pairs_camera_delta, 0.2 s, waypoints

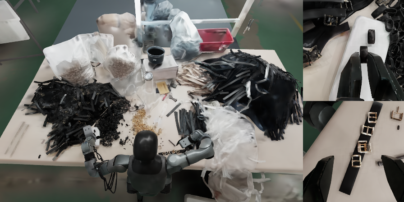R 197 327 1078, -57 67 47, -48 -74 47, 59. L -425 245 1137, -24 -9 97, 92 -33 20, 9. Camera 1159, 1 -53 -85

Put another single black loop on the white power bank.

R: position x=+0 y=+0 z=+0 rotation rx=+0.0 ry=-0.1 rz=+0.1 grip=+1 | L: position x=+5 y=-3 z=+10 rotation rx=-0.1 ry=-0.1 rz=+0.0 grip=-7
